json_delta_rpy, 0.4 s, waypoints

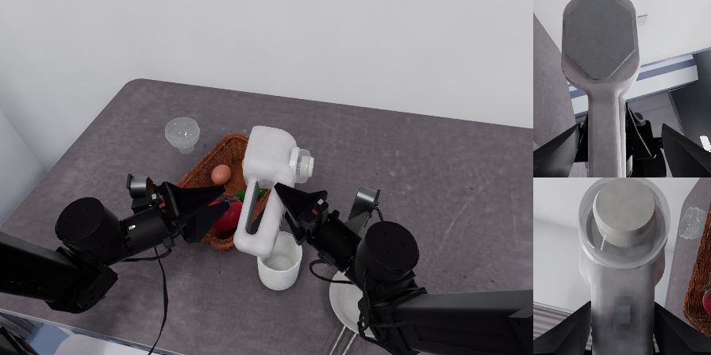R 304 -26 211, 58 81 9, 23 -5 -97, 44. L 276 66 217, 51 -84 16, -27 2 96, 59. Camera -24 -58 631, 65 11 -75, 17 -99 0

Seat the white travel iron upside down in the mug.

{"right": {"position": {"x": -1.5, "y": -1.5, "z": 17.5}, "rotation": {"roll": 1.7, "pitch": -3.1, "yaw": -0.3}, "grip": 0.00}, "left": {"position": {"x": -1.8, "y": -0.1, "z": -1.0}, "rotation": {"roll": 0.3, "pitch": 0.3, "yaw": -0.3}, "grip": 0.66}}
